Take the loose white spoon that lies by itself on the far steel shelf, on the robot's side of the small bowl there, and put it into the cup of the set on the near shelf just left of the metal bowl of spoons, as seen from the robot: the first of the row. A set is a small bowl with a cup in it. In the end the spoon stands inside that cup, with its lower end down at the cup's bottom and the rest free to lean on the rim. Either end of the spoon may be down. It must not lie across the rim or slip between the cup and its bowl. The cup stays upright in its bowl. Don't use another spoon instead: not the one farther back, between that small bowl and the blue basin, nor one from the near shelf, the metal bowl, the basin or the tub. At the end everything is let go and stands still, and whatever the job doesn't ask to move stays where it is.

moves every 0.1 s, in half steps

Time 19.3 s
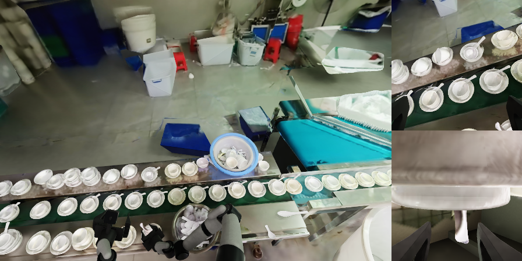C546 R425768332435535568428499431044e530703323 L411701326494538592596528495089e401693201

R515442481
R529430480
R537426473
R543434469
R528464482
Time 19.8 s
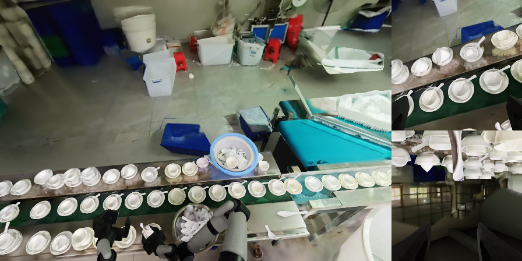C546 R430752325435535568427498431044e535691322 L411701326494538592596528495089e401693201

R514492498
R506502507
R503502503
R503502503
R503502503
R503502503
hold
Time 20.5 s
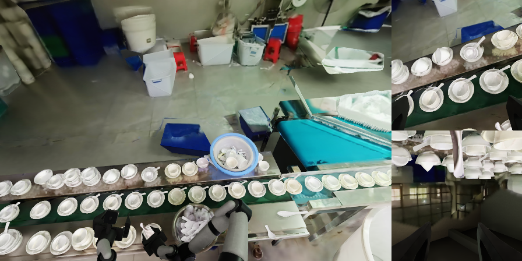C546 R432751324435535567428498431044e537689322 L411701326494538592596528495089e401693201

hold
hold
hold
hold
hold
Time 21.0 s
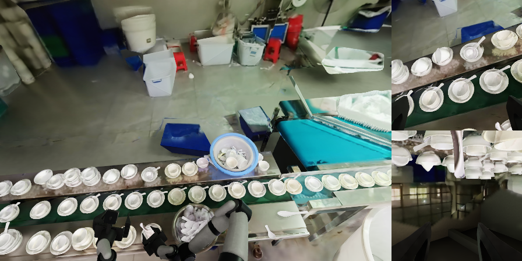C546 R432751324435535567428498431044e537689322 L411701326494538592596528495089e401693201

hold
hold
hold
hold
hold
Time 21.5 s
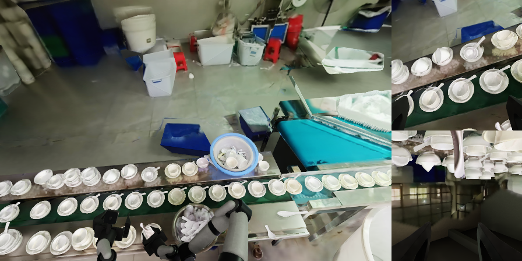C546 R432751324435535567428498431044e537689322 L411701326494538592596528495089e401693201

done
